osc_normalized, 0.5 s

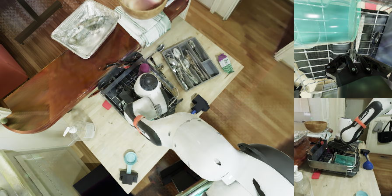R 688 135 66, 21 6 -97, 93 28 22, 22. Camera 442 217 915, 23 -13 -97, -49 -87 0

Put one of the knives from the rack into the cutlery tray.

[0.001, -0.004, 0.005, 0.001, 0.000, -0.013, 0.99]
